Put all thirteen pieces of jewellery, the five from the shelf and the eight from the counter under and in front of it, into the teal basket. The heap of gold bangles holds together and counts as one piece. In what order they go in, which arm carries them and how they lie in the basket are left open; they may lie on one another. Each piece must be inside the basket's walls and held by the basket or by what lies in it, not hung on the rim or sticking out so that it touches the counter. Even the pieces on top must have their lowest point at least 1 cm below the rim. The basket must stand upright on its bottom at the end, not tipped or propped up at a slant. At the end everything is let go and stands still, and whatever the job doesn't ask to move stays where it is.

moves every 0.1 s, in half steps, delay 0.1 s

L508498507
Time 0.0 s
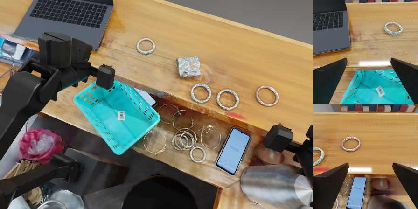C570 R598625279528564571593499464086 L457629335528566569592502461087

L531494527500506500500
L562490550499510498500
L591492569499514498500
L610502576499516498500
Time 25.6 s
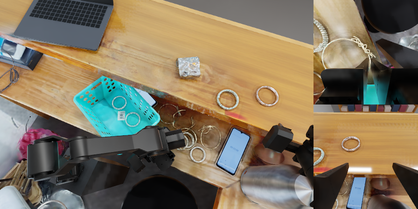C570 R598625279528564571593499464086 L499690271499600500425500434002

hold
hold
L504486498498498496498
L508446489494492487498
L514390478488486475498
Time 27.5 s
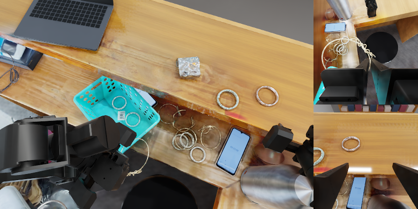C570 R598625279528564571593499464086 L485625252548585478448508415002

L530574585501460515498
L528612627500442522498
L509640653500428527498
L474660663500420531498
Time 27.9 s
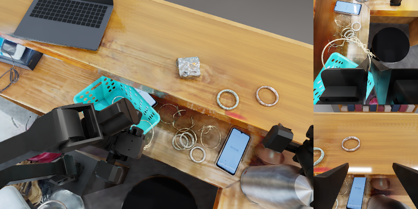C570 R598625279528564571593499464086 L489642271542590493475504403002

L439668658498418532498
L406666636497420530498
L388654605496426529498
L387628570496436524498
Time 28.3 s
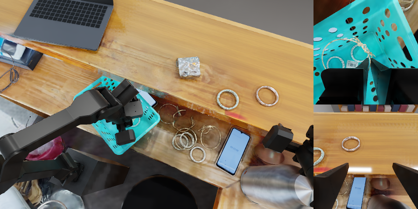C570 R598625279528564571593499464086 L476675300520597510530503405002

L404596540495450518498
L438558519498470510498
L475522508500488504498
L496504502
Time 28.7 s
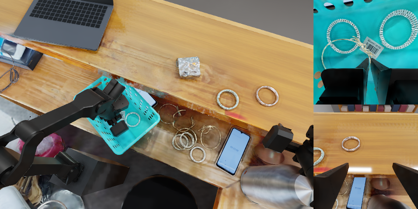C570 R598625279528564571593499464086 L459691308506599512556506417002

hold
hold
hold
hold
L498500501500500500529
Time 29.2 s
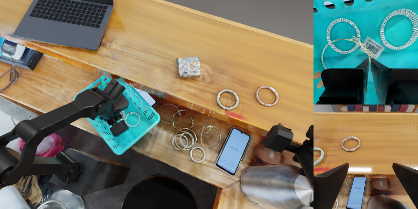C570 R598625279528564571593499464086 L459692308506599512556507418002

L500496500500500500529
L500496500500500500523
hold
hold
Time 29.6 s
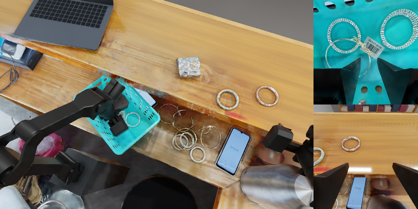C570 R598625279528564571593499464086 L459691308506599512556507418031

hold
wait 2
L520480504506500495500
L570426513521500483500
L624358509537500467500
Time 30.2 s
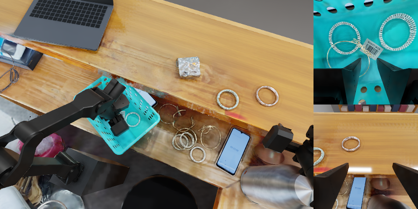C570 R598625279528564571593499464086 L463688308509598515556508418030

L644314486541498451500
L624314458532498447500
L578366458518500460500
L532442478507500481500
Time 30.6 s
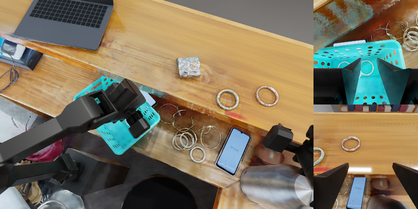C570 R598625279528564571593499464086 L488655305537585538560509421030

L505490496
hold
hold
hold
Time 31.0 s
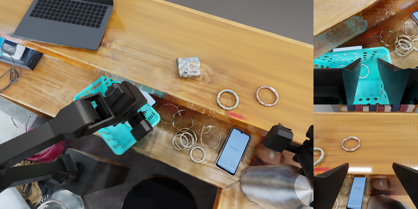C570 R598625279528564571593499464086 L490651303540583539560508421030

hold
L509500500
L530506499496500502500
L557514495492500502500
L582526487488500503500
L604536477487498502500
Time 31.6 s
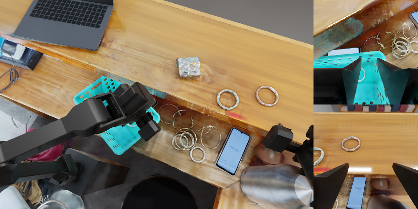C570 R598625279528564571593499464086 L498653302539585536560506420030

L619550465488496503500
L625564451488498503500
L622576439489498505500
L612582433489498505500
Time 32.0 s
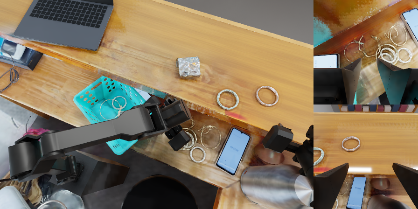C570 R598625279528564571593499464086 L521665294536588530561502421030

L599580428492498506500
L581574432493498503500
L556560446495498503500
L533538466
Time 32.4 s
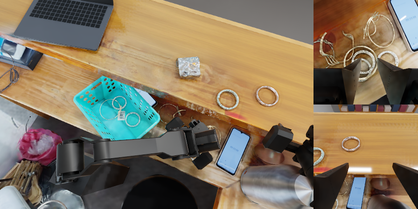C570 R598625279528564571593499464086 L539681280532591526562500422030

L514514487
L504502498
hold
hold
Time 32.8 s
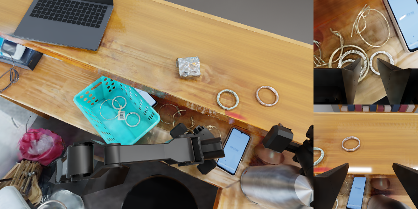C570 R598625279528564571593499464086 L542684277532591525562500422030

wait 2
L500508500
L499514503
L499516503
L501516502
L500518500
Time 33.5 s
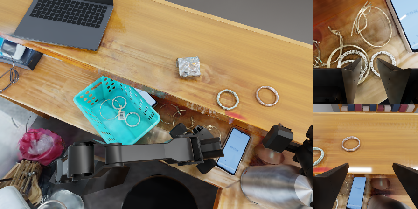C570 R598625279528564571593499464086 L542686278532591525563500422030

L500518500
L500512500
L501508502
L501508502
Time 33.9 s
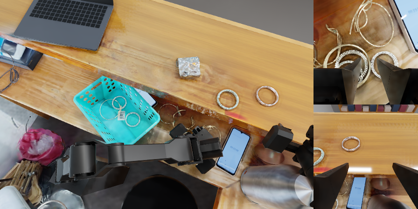C570 R598625279528564571593499464086 L542689278532591525563500422030

L501508502
L500506500501500502470
L500502500501500502470
L500500500500500500484
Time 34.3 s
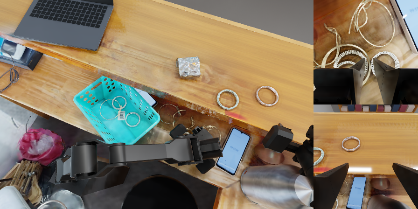C570 R598625279528564571593499464086 L542690278532591526563500422011

L500502500498500501495
L500504500498500501495
L500502500500500500495
L497490499
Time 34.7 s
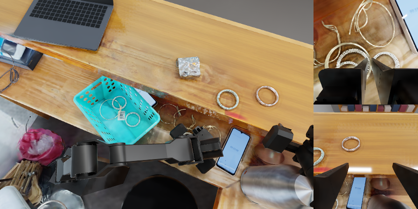C570 R598625279528564571593499464086 L542689278531591526563500422006

L495480498
L496470497
L501476497
L502490499
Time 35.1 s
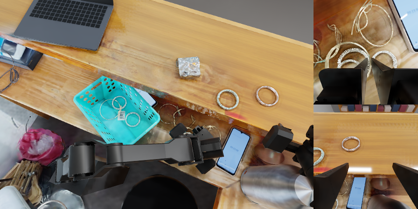C570 R598625279528564571593499464086 L541686278531592525563501422005

hold
hold
L501496502
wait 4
L498492501
L490478503499500498496
L478458506500502496496
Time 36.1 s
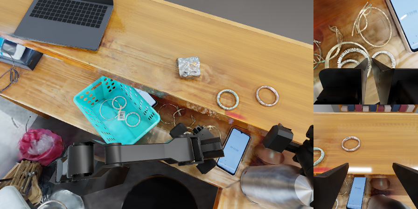C570 R598625279528564571593499464086 L541685278531592525563500422005

L466436512501504493496
L452424512500506491496
L439412512499508489496
L429406510500510487496
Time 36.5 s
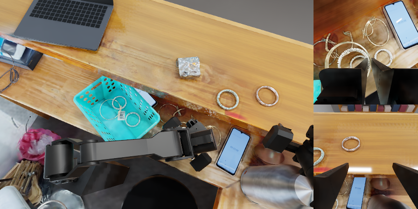C570 R598625279528564571593499464086 L534671280537590524560496420005

L419408508502510486496
L409412504504510485496
L402420499506510484496
L401428492506510484496
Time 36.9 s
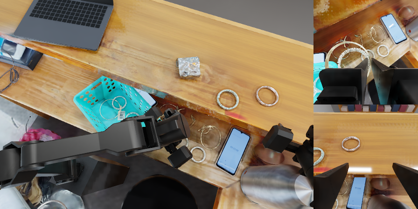C570 R598625279528564571593499464086 L517652281548585522554491416005

L402442490506510486496
L404452486508510485496
L412466483508508485496
L421474483507508488496
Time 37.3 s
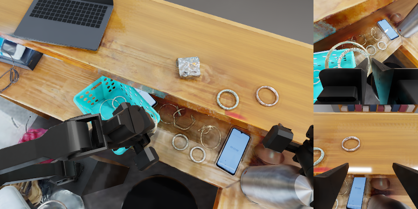C570 R598625279528564571593499464086 L498640279559577523548490413005

L432482484506508490496
L447492486507506492496
L462496490505504493496
L479500493
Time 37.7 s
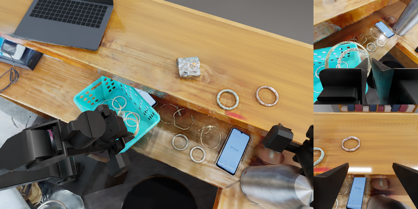C570 R598625279528564571593499464086 L486636276566572524543490410005

L490498498
hold
hold
hold
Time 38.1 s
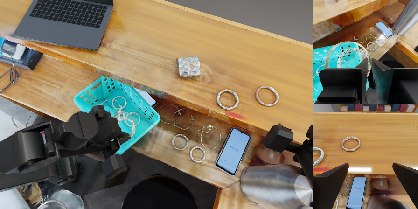C570 R598625279528564571593499464086 L484636276566571523542490410005

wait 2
L504512513501496502496
L514546549497484508496
L517594596493468517496
L503636632488454521496
L472662644485446525496
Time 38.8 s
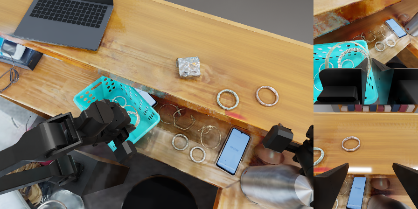C570 R598625279528564571593499464086 L486648289557576530556491417005

L439672636483446524496
L418664606481450520496
L417632571483458515496
L442582537489474510496
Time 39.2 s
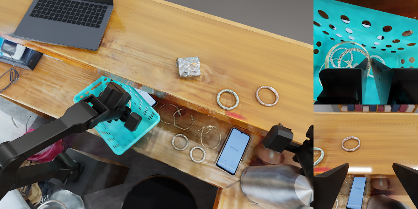C570 R598625279528564571593499464086 L473681313532587537582494443005

L476532514497490504496
L496510500
L496506497
L497504499
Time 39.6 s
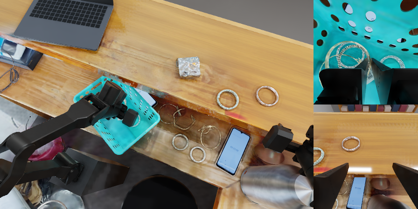C570 R598625279528564571593499464086 L469687316527589537586494450005

L498504496
L498504496
L498504496
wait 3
L500500500498500501527
L500500500498500501527
L501498502500500500522
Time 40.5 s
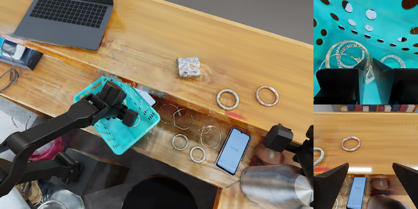C570 R598625279528564571593499464086 L468688316526590536586495450020

L503492505
L501496502
L503496501
hold
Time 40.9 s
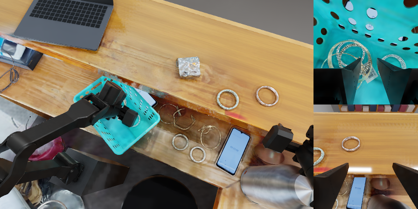C570 R598625279528564571593499464086 L468688316526589536586495450031

hold
hold
hold
hold
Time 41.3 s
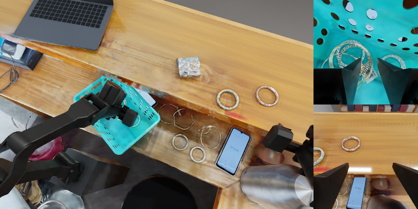C570 R598625279528564571593499464086 L468687316527589536586495450031

hold
hold
L526468490505510496500
L575396457514538489500
L603336419524560480500
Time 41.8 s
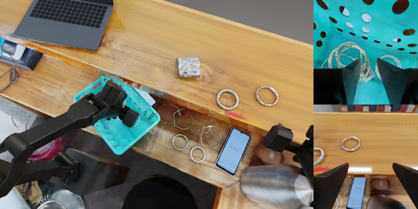C570 R598625279528564571593499464086 L472682314530588537583494445031

L578356418520552482500
L535430457509524491500
L506486490
hold
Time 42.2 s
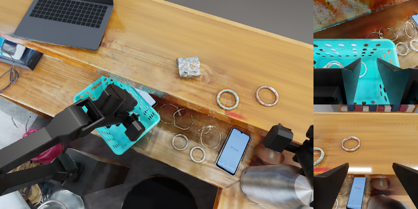C570 R598625279528564571593499464086 L485661303549580534564494424031

hold
hold
L509500496501506502500
L539498479500520509500
L577494456501538515500
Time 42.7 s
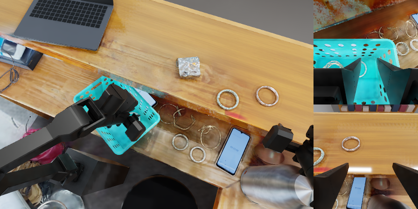C570 R598625279528564571593499464086 L487661302548581533562494422031

L603496433501554521500
L616502413503564525500
L615508398505566524500
L602512393506562522500
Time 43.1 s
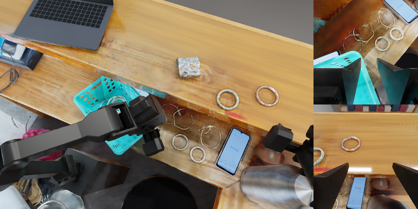C570 R598625279528564571593499464086 L507661287545588516529502404031

L577514405504550518500
L546512438503532512500
L517506476503512505500
L505500496
